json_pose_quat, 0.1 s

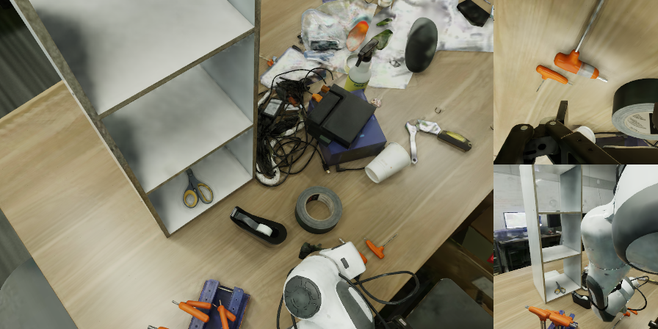R 423 -90 110, 9 -55 -83, 88 44 -19, 84. Camera 361 236 1115, 35 -28 -89, -63 -78 -1
{"arm": {"position": [0.423, -0.090, 0.110], "rotation": [0.187, 0.481, 0.827, -0.224], "gripper": 0.084}}

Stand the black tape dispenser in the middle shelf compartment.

{"arm": {"position": [0.452, -0.069, 0.140], "rotation": [0.153, 0.365, 0.908, -0.140], "gripper": 0.088}}
